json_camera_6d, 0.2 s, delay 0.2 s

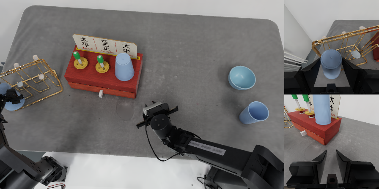R 35 45 831, -33 -55 77, 92 -38 12, 30. L -544 -11 792, -28 -49 83, 96 -19 21, 61. Camera 876, 2 -38 -92
{"right": {"position": [0.035, 0.045, 0.831], "rotation": [-0.225, -0.742, -0.632, 0.918, -0.379, 0.118], "gripper": 0.030}, "left": {"position": [-0.544, -0.011, 0.792], "rotation": [-0.054, -0.851, -0.522, 0.958, -0.191, 0.212], "gripper": 0.061}}

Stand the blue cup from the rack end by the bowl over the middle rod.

{"right": {"position": [0.035, 0.045, 0.831], "rotation": [-0.224, -0.741, -0.633, 0.918, -0.378, 0.117], "gripper": 0.031}, "left": {"position": [-0.546, -0.012, 0.792], "rotation": [-0.059, -0.850, -0.523, 0.957, -0.198, 0.214], "gripper": 0.043}}
